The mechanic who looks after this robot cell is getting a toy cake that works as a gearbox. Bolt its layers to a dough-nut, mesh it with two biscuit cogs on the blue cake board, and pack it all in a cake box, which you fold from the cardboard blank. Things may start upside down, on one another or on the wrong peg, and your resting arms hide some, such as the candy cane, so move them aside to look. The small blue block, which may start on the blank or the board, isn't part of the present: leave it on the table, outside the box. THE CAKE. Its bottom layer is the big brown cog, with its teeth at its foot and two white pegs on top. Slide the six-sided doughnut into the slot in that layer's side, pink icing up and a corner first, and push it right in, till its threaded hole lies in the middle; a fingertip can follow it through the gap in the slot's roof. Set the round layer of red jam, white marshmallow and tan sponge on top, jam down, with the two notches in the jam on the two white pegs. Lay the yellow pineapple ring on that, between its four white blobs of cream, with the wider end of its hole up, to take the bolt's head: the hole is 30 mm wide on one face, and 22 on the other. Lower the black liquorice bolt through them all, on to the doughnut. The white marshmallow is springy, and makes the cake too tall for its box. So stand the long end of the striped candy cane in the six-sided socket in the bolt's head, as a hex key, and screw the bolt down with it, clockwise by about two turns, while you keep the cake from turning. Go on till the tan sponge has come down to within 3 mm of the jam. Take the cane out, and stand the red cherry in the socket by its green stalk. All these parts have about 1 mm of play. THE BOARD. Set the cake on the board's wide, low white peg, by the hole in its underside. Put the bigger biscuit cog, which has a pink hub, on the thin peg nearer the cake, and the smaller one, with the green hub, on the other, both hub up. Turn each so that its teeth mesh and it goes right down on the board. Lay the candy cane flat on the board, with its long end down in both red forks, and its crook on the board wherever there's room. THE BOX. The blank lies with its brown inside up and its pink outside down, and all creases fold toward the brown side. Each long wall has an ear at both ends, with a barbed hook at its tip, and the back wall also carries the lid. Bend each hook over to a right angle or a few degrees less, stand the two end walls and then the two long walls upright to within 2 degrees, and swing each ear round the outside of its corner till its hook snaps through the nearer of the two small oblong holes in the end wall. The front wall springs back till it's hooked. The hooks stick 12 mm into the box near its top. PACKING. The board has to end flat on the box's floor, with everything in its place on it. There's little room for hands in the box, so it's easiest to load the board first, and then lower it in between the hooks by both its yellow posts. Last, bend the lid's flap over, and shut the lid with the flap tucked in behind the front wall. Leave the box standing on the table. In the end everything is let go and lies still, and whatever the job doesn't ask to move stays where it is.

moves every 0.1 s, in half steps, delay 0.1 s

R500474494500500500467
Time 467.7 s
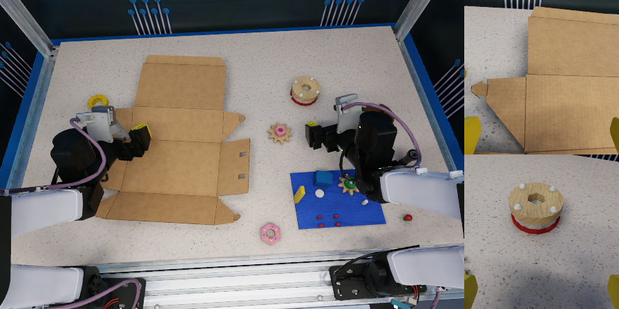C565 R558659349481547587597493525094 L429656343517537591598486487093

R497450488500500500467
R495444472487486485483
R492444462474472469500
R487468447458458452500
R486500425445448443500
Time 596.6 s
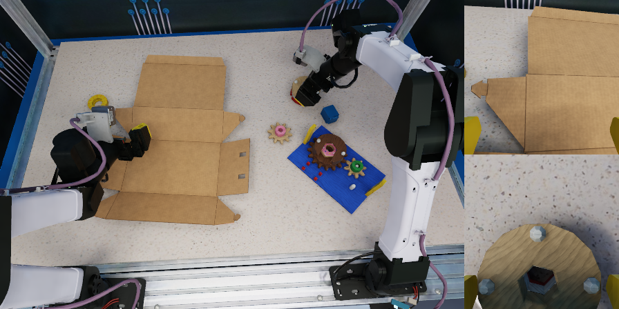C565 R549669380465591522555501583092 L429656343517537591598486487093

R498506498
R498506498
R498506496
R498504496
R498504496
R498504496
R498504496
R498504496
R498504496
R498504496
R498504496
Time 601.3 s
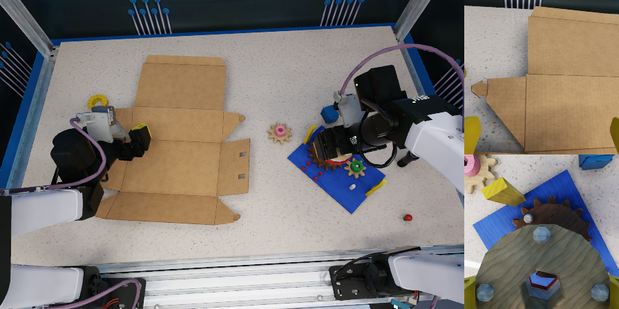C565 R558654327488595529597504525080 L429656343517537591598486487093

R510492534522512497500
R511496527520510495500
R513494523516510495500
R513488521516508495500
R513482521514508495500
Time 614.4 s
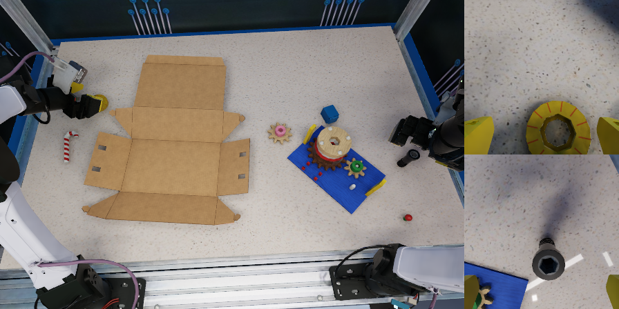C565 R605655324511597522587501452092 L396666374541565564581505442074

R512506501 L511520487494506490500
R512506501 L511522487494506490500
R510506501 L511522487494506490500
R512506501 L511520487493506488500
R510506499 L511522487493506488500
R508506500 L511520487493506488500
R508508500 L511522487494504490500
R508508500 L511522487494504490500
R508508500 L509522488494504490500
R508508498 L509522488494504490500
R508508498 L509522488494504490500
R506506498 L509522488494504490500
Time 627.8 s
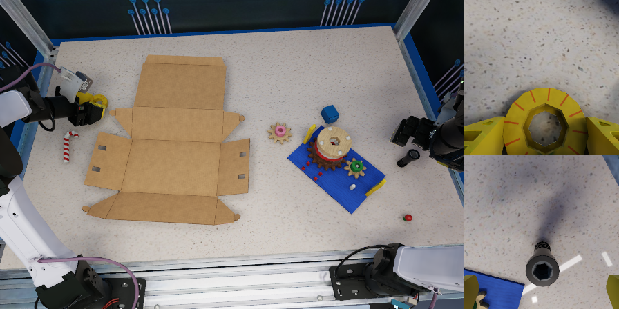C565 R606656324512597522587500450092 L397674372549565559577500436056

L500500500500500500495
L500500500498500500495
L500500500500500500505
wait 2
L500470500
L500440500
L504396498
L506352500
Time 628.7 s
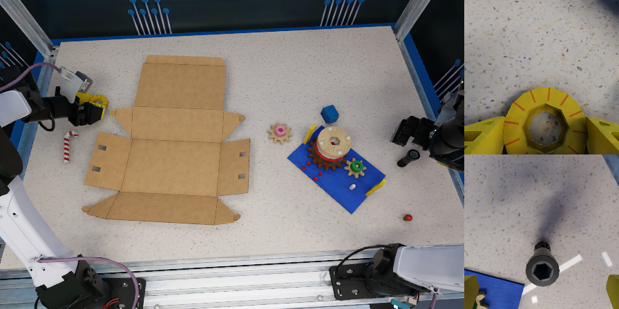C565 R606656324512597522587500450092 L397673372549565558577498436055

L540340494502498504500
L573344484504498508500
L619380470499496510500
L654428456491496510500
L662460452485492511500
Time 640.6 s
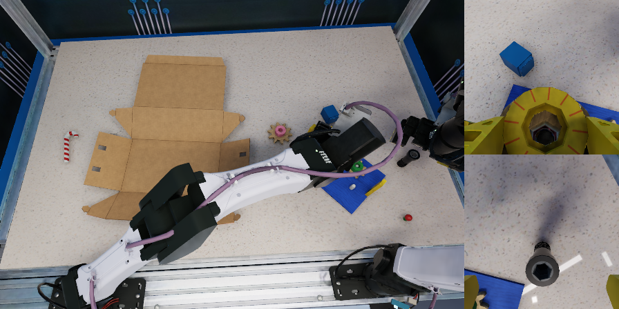C565 R606656324512597522587500450092 L560653334540562568586500449055

L491496486494504506500
L491496488496504504500
L493494488496504504500
L494496490496504504500
L495496490496504504500
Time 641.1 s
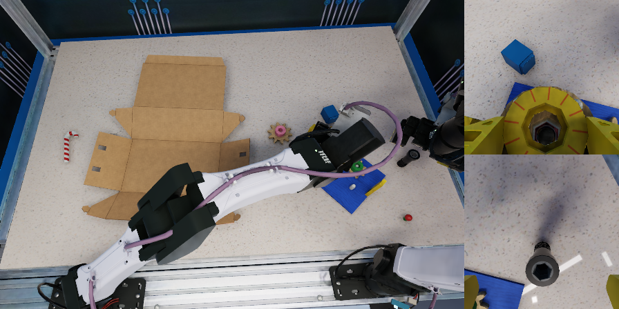C565 R606656324512597522587500450092 L559653333539562567586501449055

L495496490496504504500
L495496490496504504500
L495496490496504504500
L495496490
L498494492
L500494494
L502492498
L502488502
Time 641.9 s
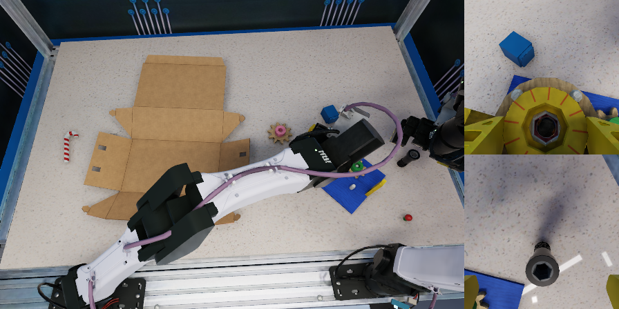C565 R606656324512597522587500450092 L558654332539565565585501448055

L502488502
L502488502
L502486502
L502486502
L502486502
L502486502
L502486502
L502486502
L502486502
L502486502
L502486502
L504488502
L504488502
L504488502
L504488502
L504488502
L504488502
L504488502
L504488502
L504488502
L504488502
L504488502
L504490502
L504490504
L504490504
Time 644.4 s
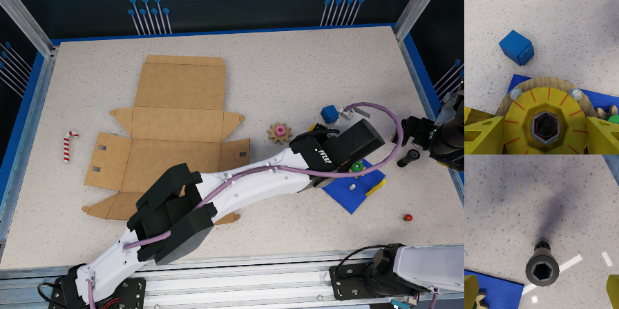C565 R606656324512597522587500450092 L558654331539566565585502447056

L504490504
L504490502
L504490504
L504496504
L504502504
L504502504
L504500504
L504500504
L504500504
L504502504
L504500504
L504500504
L504502504
L504500504
L504500504
L504500504
L504502504
L504500504
L504500504
L504500504
L504500504
L504500504
L504500504
L504500502
L504500502
L504502502
L502502502
L502502504
L502502504
L502502504
L502502504502498498528
L502502504502498498528
L502502502502498498517
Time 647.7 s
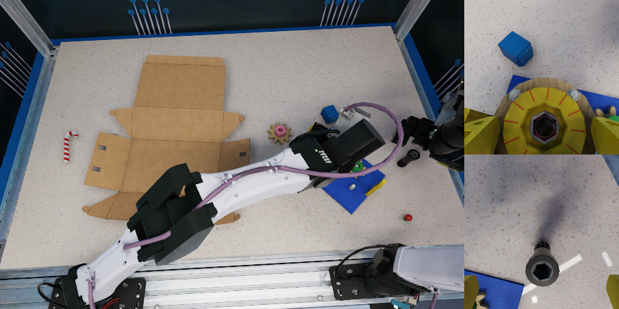C565 R606656324512597522587500450092 L558654331539566565585502447066

L502502502
L500502504
L500502504
L500502504
L500502504
L500504504
L500504504
L500502504
L500504504
L500504504
L500504504
L500504504
L500504504
L498504504
L498506504
L496506504
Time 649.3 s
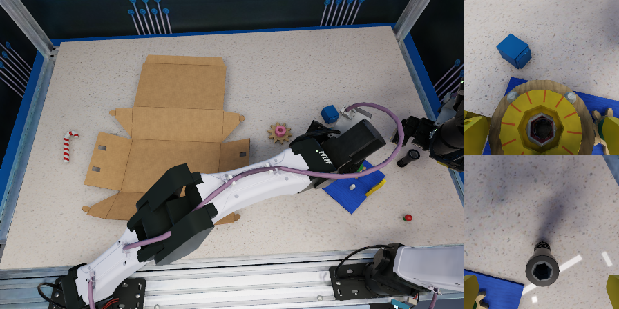C565 R606656324512597522587500450092 L559654331540565565585501447082

L496504504
L496504502
L496504502
L496506502
L496504502
L496504502
L496506502
L496506502
L496504502
L496504502
L496504502
L496504502
R500508500500500500494 L496504502
R502514502500500500494 L496504502
R502520502500500500488 L496504502
R502520502500500500488 L496504502
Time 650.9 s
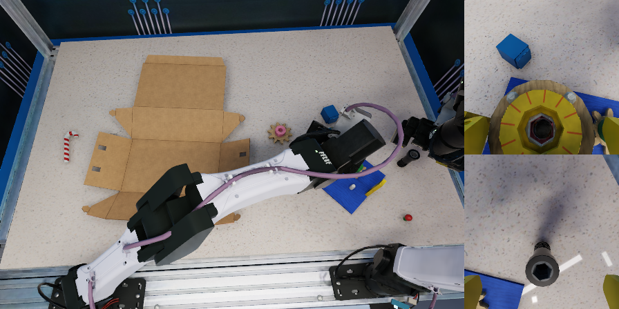C565 R606656324512597521587500450086 L559654331540565565585501447082

R502522502500500500488 L496504502
R502522504502500500488 L498504502
R502524504502500500488
R504522504502500500488
R504516506502500500493
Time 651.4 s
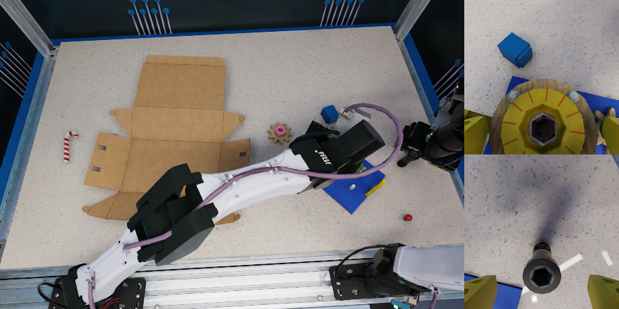C565 R606659323512597521587500450063 L559654331539565565585502447082

R504512506
R502510504
R502508504
R502508502
R502508502
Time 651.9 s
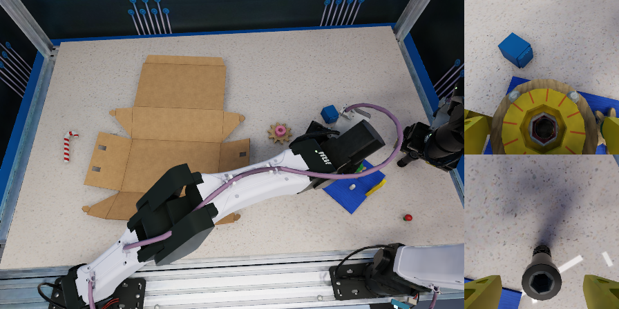C565 R606660324512597521587500450059 L559654332539565566585502447082

R502508502
R502508502
R502508502
R502508502
R500508502
R500504502
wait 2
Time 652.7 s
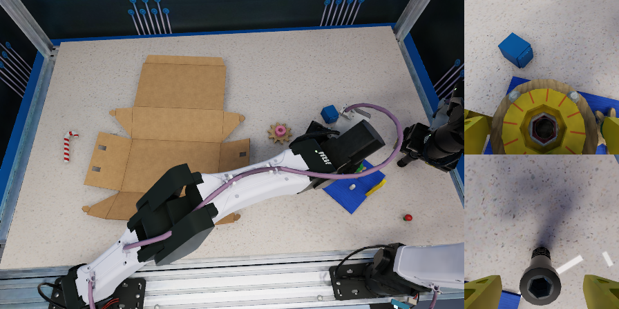C565 R606661324512597521586500450059 L559654332539565566585502447082

hold
R498500500500500500495
R498500500500500500495
R498500500500500500492
R498500500500500500492
R498500500500500500492
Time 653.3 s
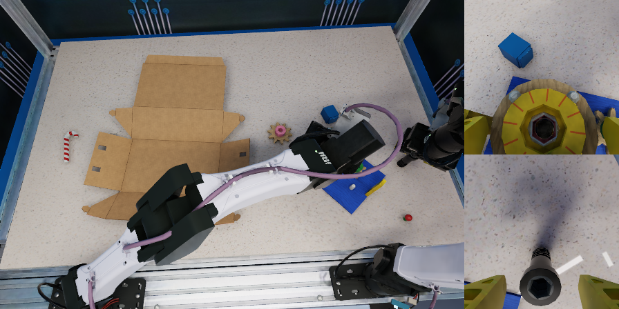C565 R607661324513597522586500450050 L559654332539565566585502447082

R498500500500500500492
R500500500500500500492
R498500500500500500492
R498500500500500500492
R500500500500500500492
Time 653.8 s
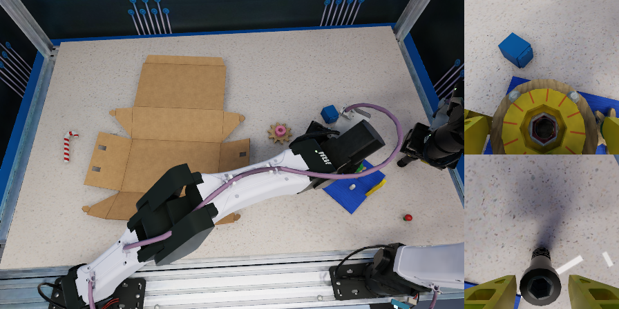C565 R607661324513597522586500450036 L559654332539565566585502448082

R498500500500500500492
R500500500500500500492
R500500500500500500492
R498500500500500500495
R498500500500500500495
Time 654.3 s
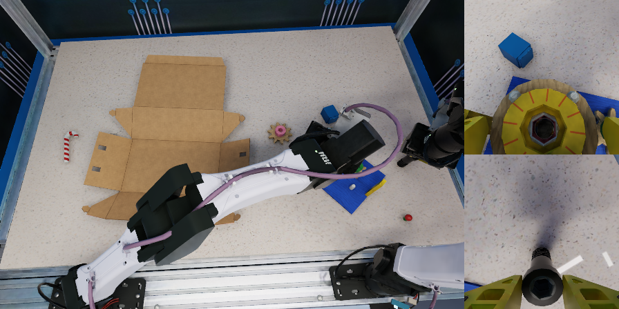C565 R607661324513597521586500450028 L559654332539565566585502448082

R498500500500500500506
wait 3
R494472500 L490474501
R488442501 L480448501
R456416506500482500500 L436446501492494506500
R426396512502462500500 L392444497483486513500
R390390510502444500500 L344448496477480519500
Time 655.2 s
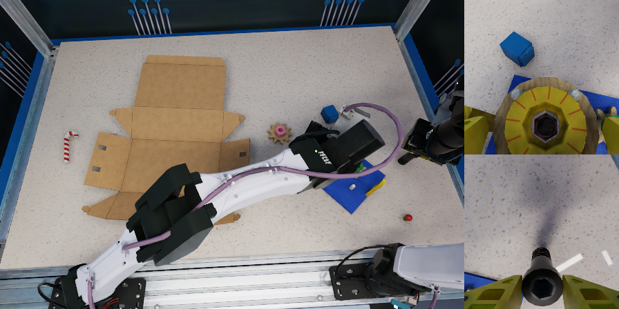C565 R604656325512597522588500453028 L557653331538566565585502448082

R374392502498436500500 L312462500471476521500
R362402499496430500500 L298486496467474526500
R356412497496428502500 L299504488463476528500
R355426493496426502500 L305514478459478528500
R357438493496424502500 L304514470457480528500
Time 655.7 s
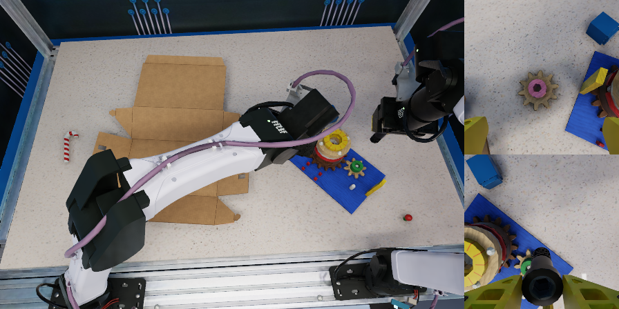C565 R578639331503596527600499493028 L524645335519576562593506464082

R390460494494438500500 L304510466457480528500
R422480494492456500500 L302508464457480526500
R460496492492474500500 L302508462457480526500
R478500491496486500500 L302512458455480528500
R486502493498490502500 L305516454453482522500
